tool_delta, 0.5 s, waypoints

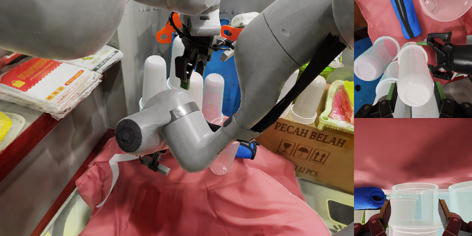R 40 632 629, 36 64 68, -88 0 47, 81. L 57 455 645, -1 100 -1, -60 -1 -80, 65. Camera 668, 2 68 73, 100 -3 0

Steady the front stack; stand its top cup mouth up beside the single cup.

R502501499500501500496 L500499519501500500501
